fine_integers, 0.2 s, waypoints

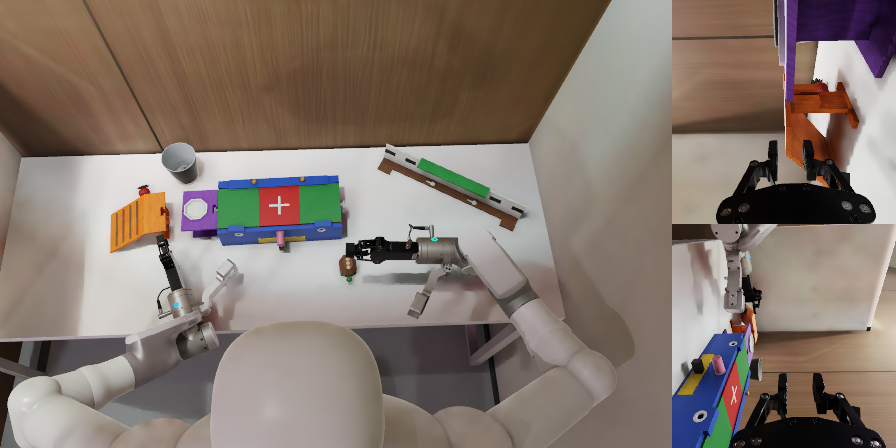R 423 -86 209, 4 100 0, 0 0 100, 24. L 509 355 76, 93 38 0, 0 0 -100, 23. Camera 1 -25 1228, 43 -2 -90, -3 -100 1
42313,-8643,20852,475,22072,22011,2421,50944,35517,7643,-13647,9232,-9187,2316

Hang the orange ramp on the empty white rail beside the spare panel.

42305,-8643,20848,463,22075,22026,2428,51986,35838,7761,-13654,9173,-9137,2428
